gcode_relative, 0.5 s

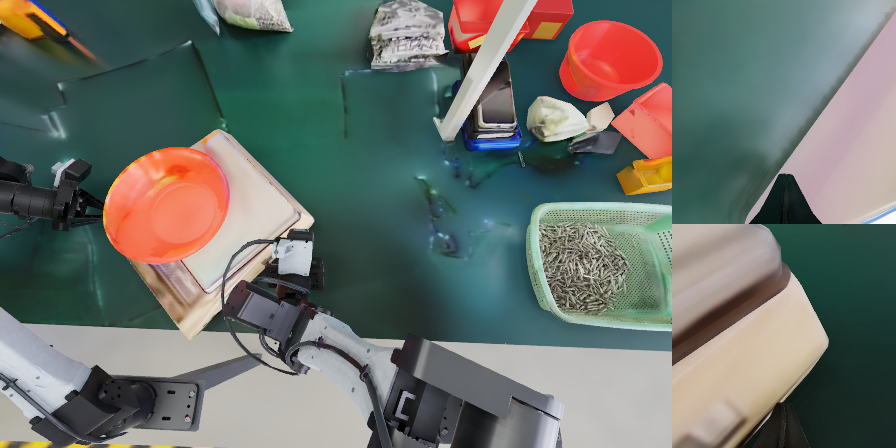R 296 47 35, 90 1 -44, -1 -100 -5, 0. L 348 449 27, 8 -74 -67, 19 -65 74, 0. Camera 141 -40 617, 32 3 -95, 4 -100 -2

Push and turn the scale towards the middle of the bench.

T1 G91 G1 X5.7 Y0.4 Z0.6 A1.0 B0.5 C1.5 S0.0
T2 G91 G1 X-3.3 Y-1.5 Z1.5 A-0.4 B-2.0 C-1.6 S0.0
